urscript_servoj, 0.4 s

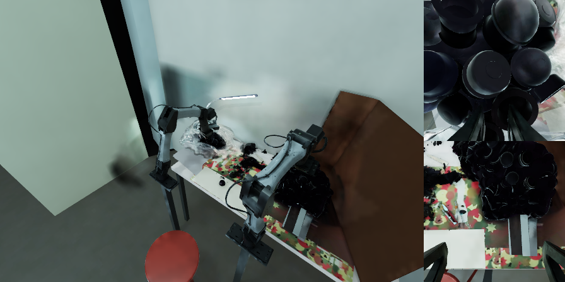R joints -12 77 99 -83 -7 -11, 279 -351 326, 49 1 -87, 1 -100 -1, 98. L joints -7 106 90 -63 2 11, 390 255 137, 19 -6 -98, -31 -95 0, 26. Camera -382 -388 881, 63 49 -61, 62 -79 0
servoj([-0.2161, 1.3438, 1.7312, -1.4533, -0.1199, -0.1905]) # right
rq_move(0) # right
servoj([-0.1218, 1.8535, 1.5731, -1.0925, 0.0392, 0.1921]) # left
rq_move(188) # left

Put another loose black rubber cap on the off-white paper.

servoj([-0.1196, 1.8712, 1.5671, -1.0786, 0.0429, 0.1848]) # left
rq_move(190) # left
